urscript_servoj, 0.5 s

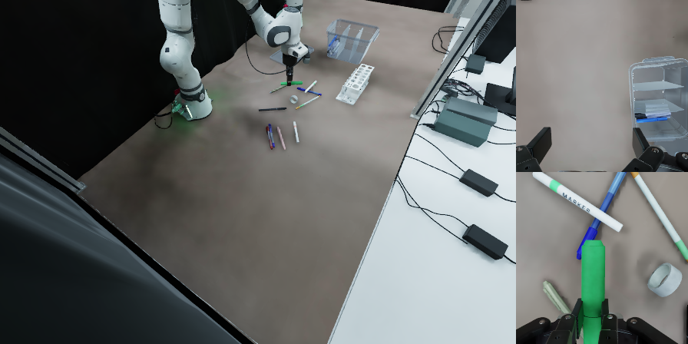R joints 30 15 18 -136 -13 150 24, 341 -146 65, 2 -1 -100, 54 -84 2, 22. L joints 5 -1 -9 -90 4 88 1, 550 524 478, -1 7 -100, -7 -99 -7, 88. Camera 854 -1146 862, -34 44 -83, 83 55 -6
servoj([0.5225, 0.2659, 0.3111, -2.3675, -0.2266, 2.6197, 0.4208]) # right
rq_move(191) # right
servoj([0.0894, -0.0147, -0.1495, -1.5639, 0.0734, 1.5431, 0.0199]) # left
rq_move(0) # left

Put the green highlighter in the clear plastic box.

servoj([0.5145, 0.2242, 0.4502, -2.1198, -0.1023, 2.5261, 0.1209]) # right
rq_move(254) # right
